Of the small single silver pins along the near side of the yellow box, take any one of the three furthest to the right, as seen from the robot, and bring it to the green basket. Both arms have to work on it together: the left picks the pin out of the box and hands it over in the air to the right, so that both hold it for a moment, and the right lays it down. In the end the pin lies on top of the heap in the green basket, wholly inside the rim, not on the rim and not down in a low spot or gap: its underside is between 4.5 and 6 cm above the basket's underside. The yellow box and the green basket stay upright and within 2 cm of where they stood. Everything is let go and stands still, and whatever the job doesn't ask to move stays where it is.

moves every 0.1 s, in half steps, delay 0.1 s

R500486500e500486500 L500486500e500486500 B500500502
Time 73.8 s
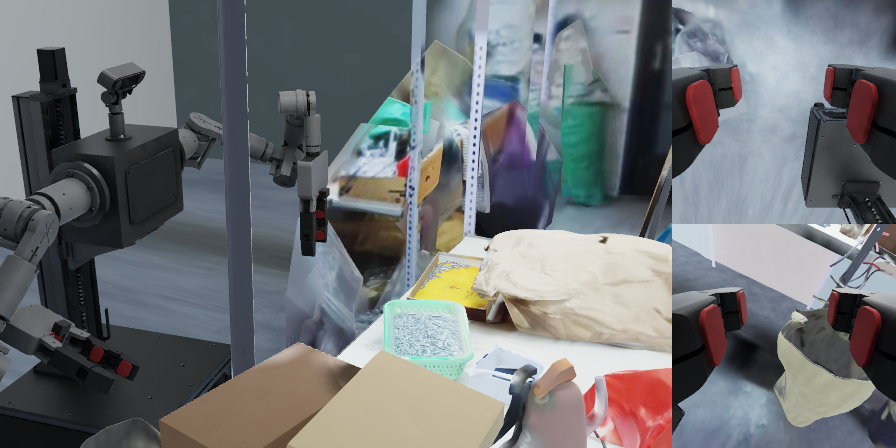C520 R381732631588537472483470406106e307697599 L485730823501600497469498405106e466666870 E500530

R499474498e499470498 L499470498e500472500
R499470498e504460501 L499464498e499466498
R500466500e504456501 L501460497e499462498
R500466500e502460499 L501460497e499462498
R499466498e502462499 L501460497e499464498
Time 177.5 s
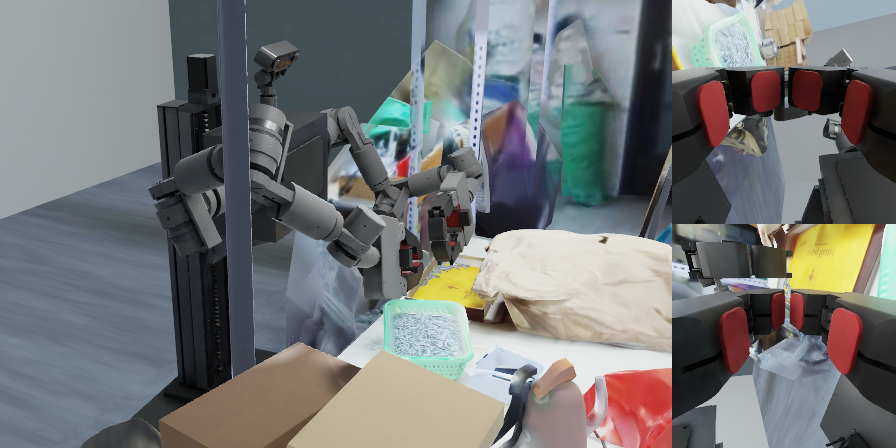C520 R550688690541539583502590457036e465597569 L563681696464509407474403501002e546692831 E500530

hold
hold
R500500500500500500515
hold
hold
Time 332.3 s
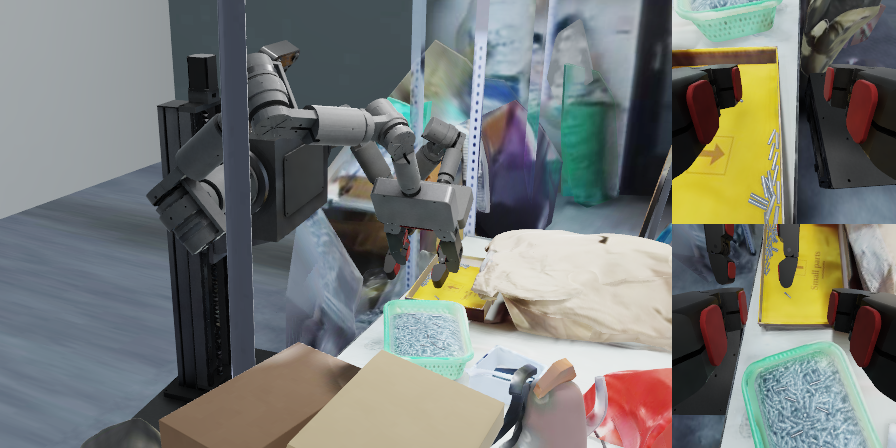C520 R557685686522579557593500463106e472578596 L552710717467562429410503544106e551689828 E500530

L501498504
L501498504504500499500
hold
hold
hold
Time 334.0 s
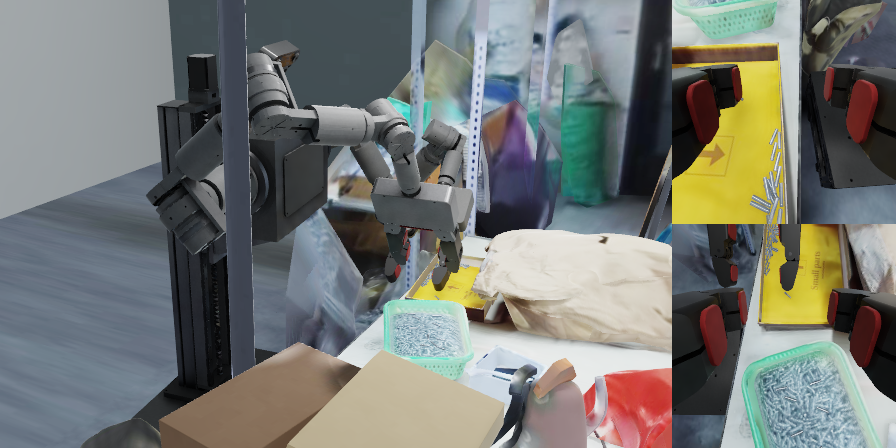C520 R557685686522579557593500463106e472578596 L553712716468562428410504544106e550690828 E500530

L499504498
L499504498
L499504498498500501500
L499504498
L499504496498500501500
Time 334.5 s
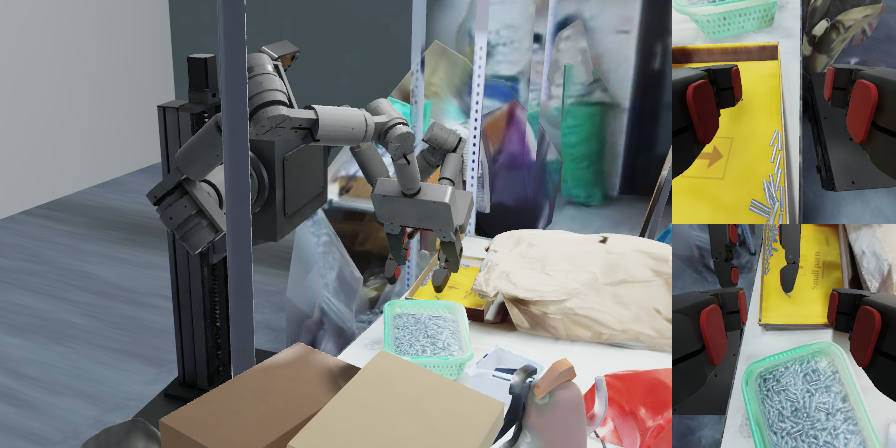C520 R557685686522579557593500463106e472578596 L552713716467561428410504544106e549691828 E500530

L499504496
L499502498498500501500
L500502500
L500504500
L500504500
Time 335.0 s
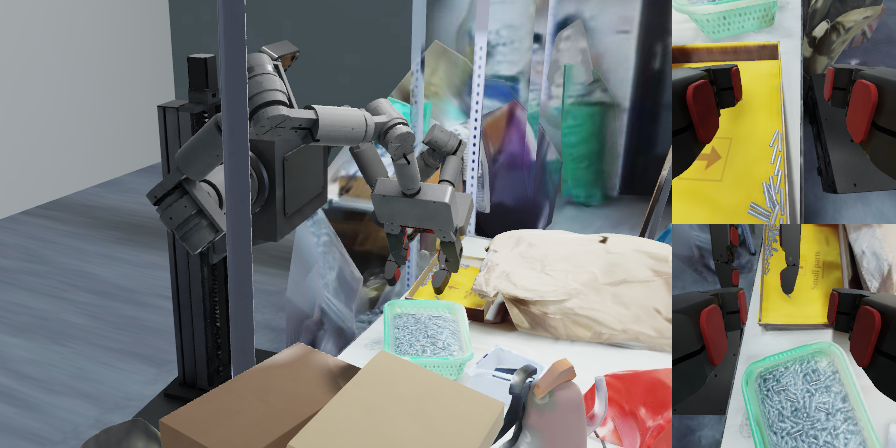C520 R557685686522579557593500463106e472578596 L552714715467560427410504544106e547692828 E500530

hold
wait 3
L499504496
L496508495
L499508498
L500508500
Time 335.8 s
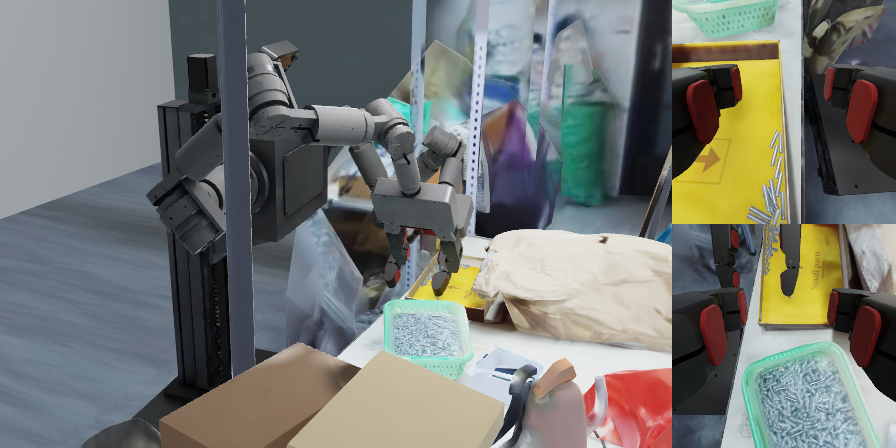C520 R557685686522579557593500463106e472578596 L552715715467559426410505544106e547693828 E500530

L500506500
L499504498
L501502497501502502500
L501502497
L501502497501508502500
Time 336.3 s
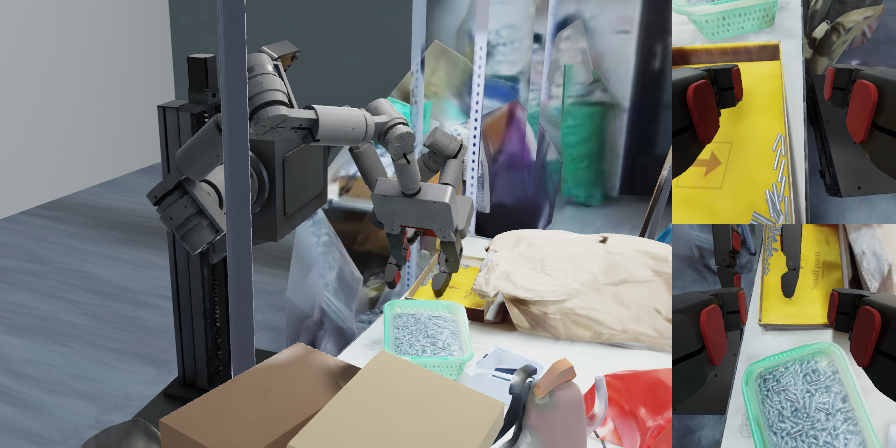C520 R557685686522579557593500463106e472578596 L552715714466559426411505545106e548692827 E500530

L503502497501514502500
L504502499503516501500
L506502498502518499500
L508502499500522500500
L508500499501524502500
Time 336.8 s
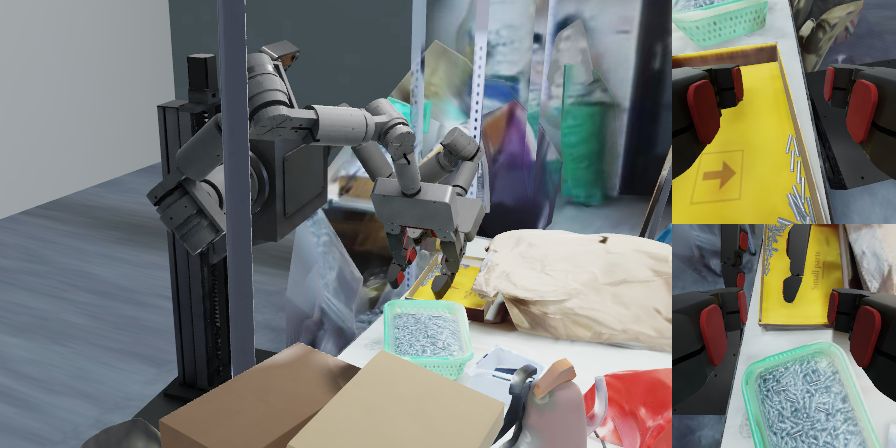C520 R557685686522579557593500463106e472578596 L554715713455559433420506559106e556685821 E500530

L508500499503524501500
L510500498503524501500
L510502498503522501500
L510502498503520501500
L508500499503516501500
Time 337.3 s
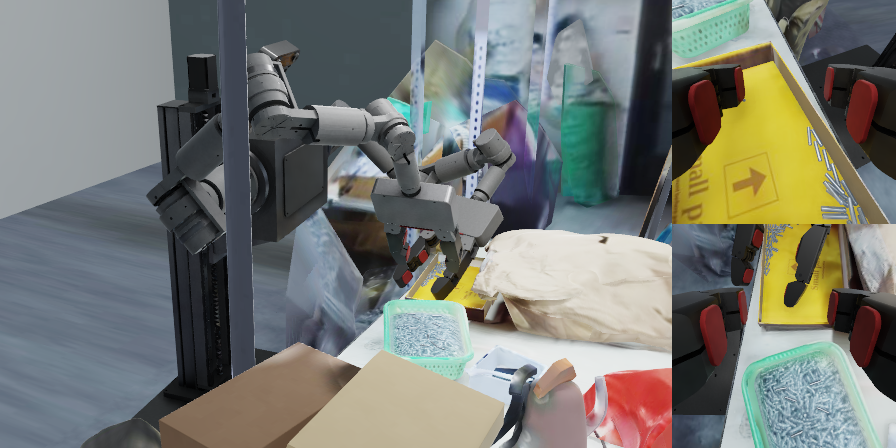C520 R557685686522579557593500463106e472578596 L556715712441559444434506575106e566673810 E500530

L509500501503512501500
L506502500503508501500
L504502500502506499500
L503502501
L503504501
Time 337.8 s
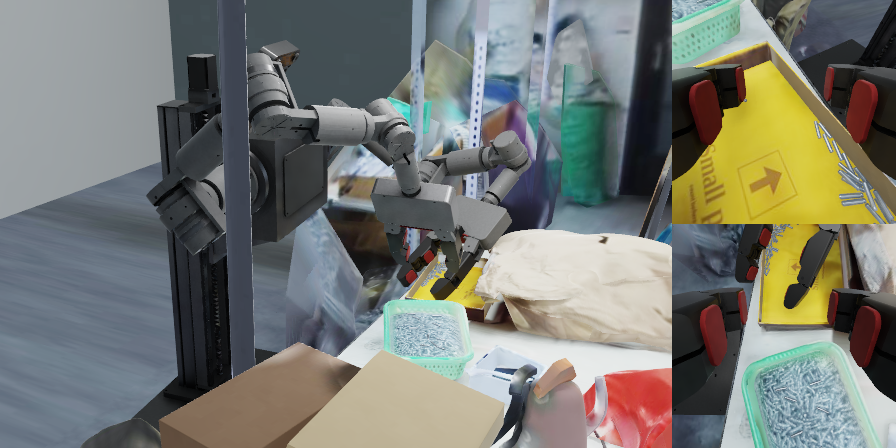C520 R557685686522579557593500463106e472578596 L557715712437559449441506580106e570664803 E500530

L501498502
L501490502
L501486502
L502482499
L500478500
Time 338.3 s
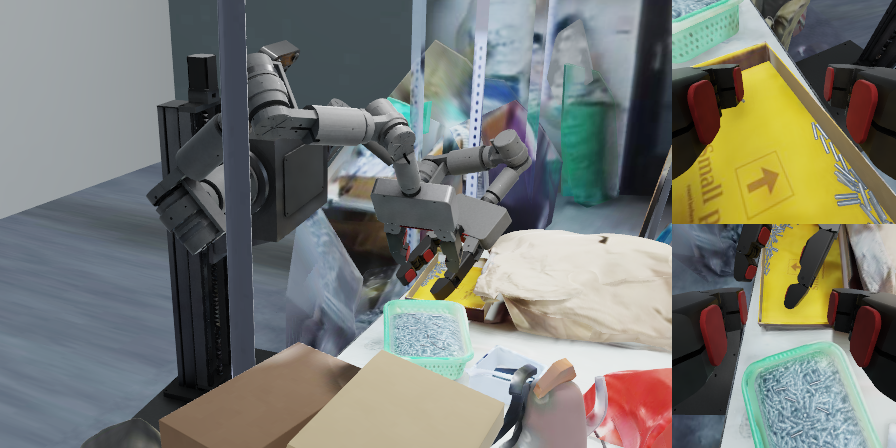C520 R557685686522579557593500463106e472578596 L557714712437560450440504580106e570665804 E500530

L500474500
L497482499500486500500
L495492498502474499500
L494500500503470501500
L494500502502472499500
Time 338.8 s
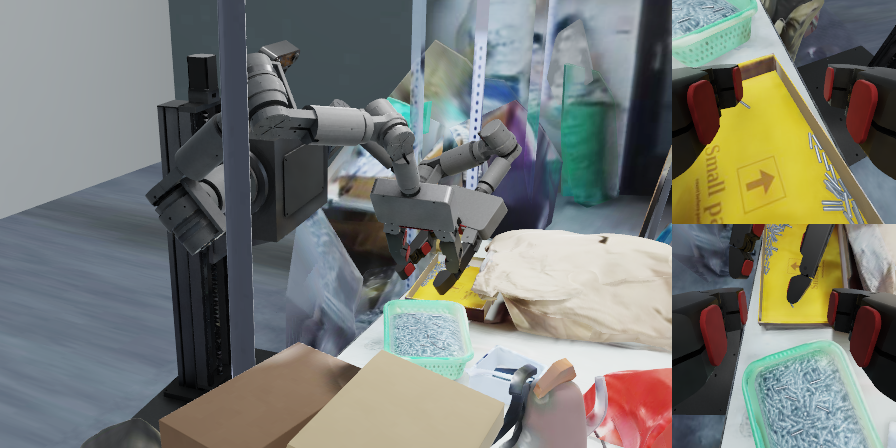C520 R557685686522579557593500463106e471578596 L556709711445560442429503571106e566671810 E500530

L494498500502470499500
L493498498502470499500
L494500500502470499500
L496500500501470497500
L497500499502484499500
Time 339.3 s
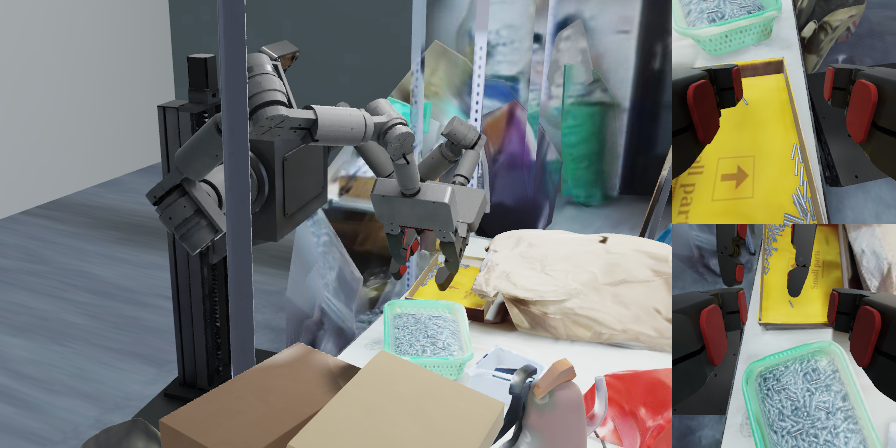C520 R557685686522579557593500463106e471578596 L555708711463562430413504549106e558683821 E500530

hold
hold
hold
hold
L497498493504490509500
L494496485507482519500
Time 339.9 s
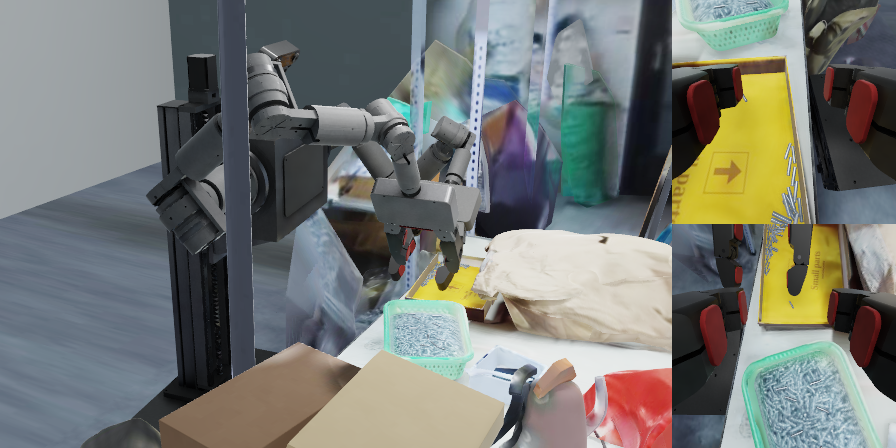C520 R557685686522579557593500463106e472578596 L555708711465562430411500545106e556686823 E500530

L498496488505488513500
L498498490505488513500
L498496488506486515500
L495496487506486517500
L496498489506488515500
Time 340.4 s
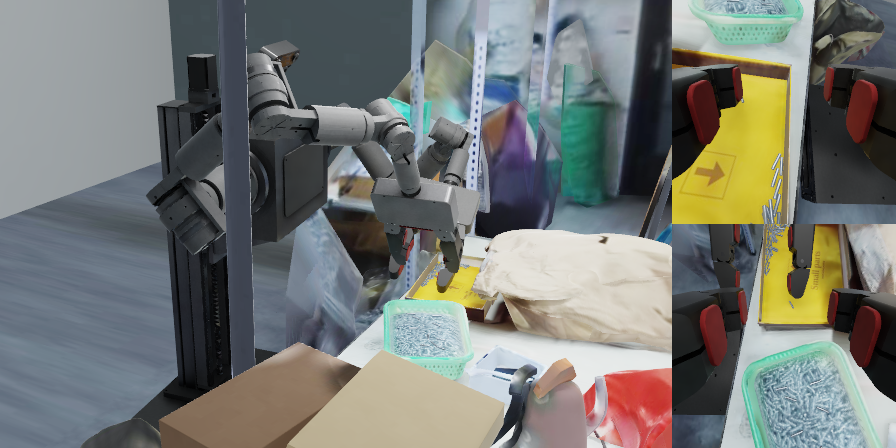C520 R557685686522579557593500463106e472578596 L554707708465561429407485533106e555686822 E500530

L496498489505488513500
L498498490504488511500
L496498491504490511500
L498498494503494507500
L498498494502494506500
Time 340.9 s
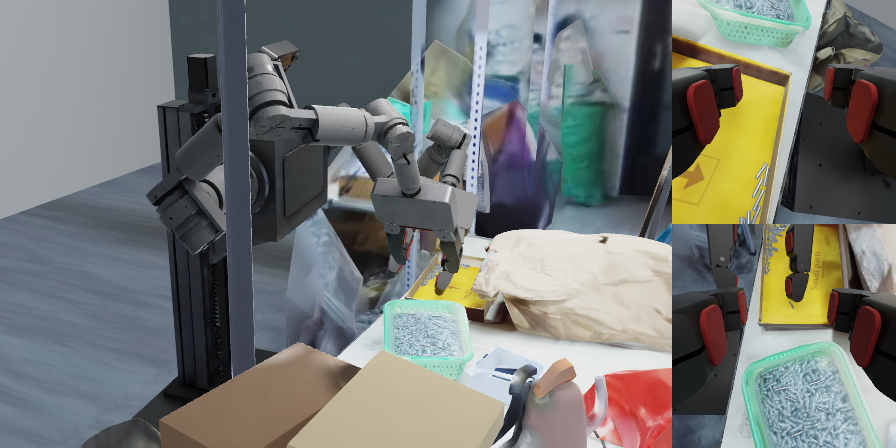C520 R557685686522579557593500463106e472578596 L553707706466560428406475523106e555687820 E500530

L500498494503494507500
L498498494503494507500
L498498494503494507500
L498498494502494506500
L499500496502494506500
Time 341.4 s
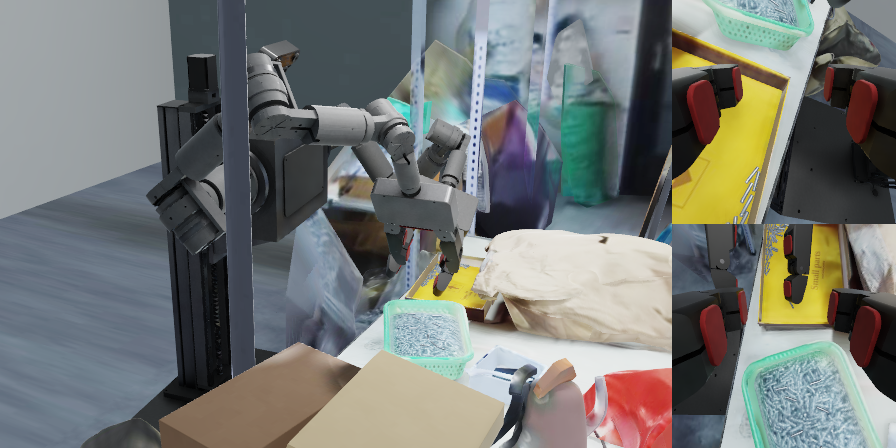C520 R557685686522579557593500463106e472578596 L553706704466560427407468517106e554687820 E500530

L499500496502496506500
L499500496502496506500
L500500496
L499504498
L499504498
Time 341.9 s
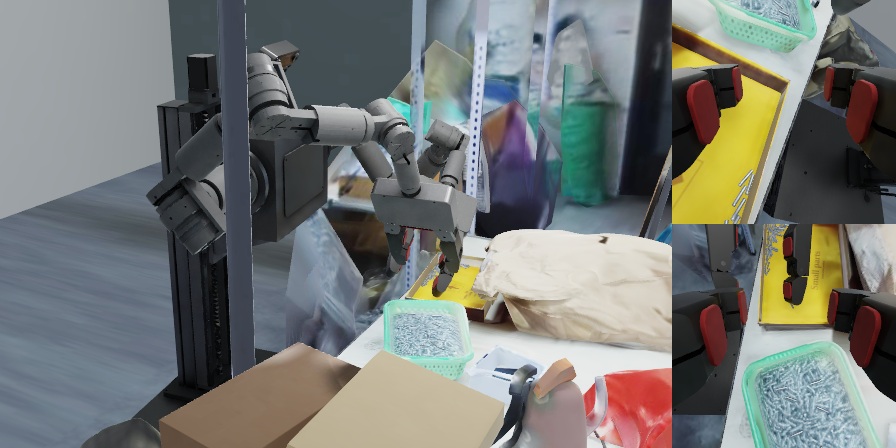C520 R557685686522579557593500463106e472578596 L552707703466559427407465514106e554688819 E500530

L499504498
L499504498
L500506500
L500504500
hold
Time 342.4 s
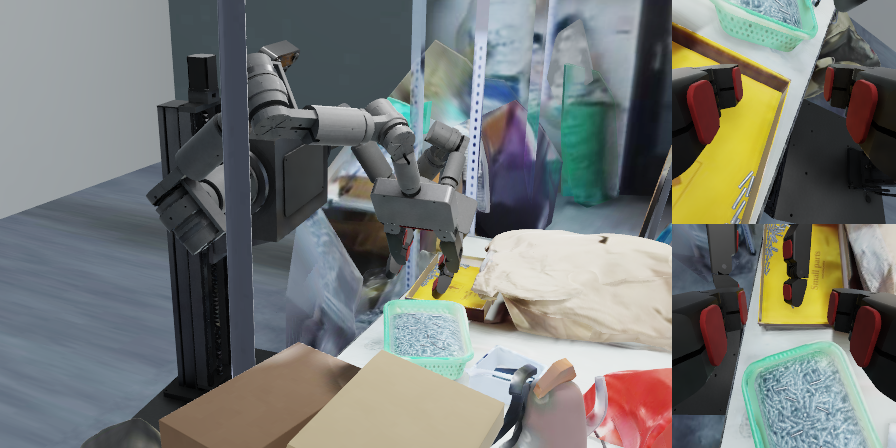C520 R557685686522579557593500463106e472578596 L552708703466560427407465514106e554688819 E500530

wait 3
L500504500
L500508500
L500508500
L500508500
L499506503499504496500
